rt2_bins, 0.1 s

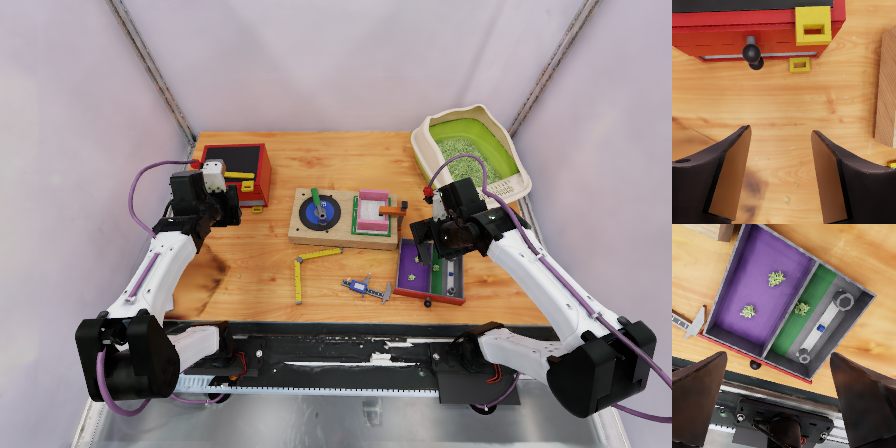R 224 -224 137, 38 12 -92, 32 -95 1, 87. L 334 318 148, 76 -2 -65, -1 -100 2, 54. Camera -115 11 854, 50 2 -86, 2 -100 -2

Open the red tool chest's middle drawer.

0 128 128 128 128 128 128 0 129 130 123 128 124 129 138
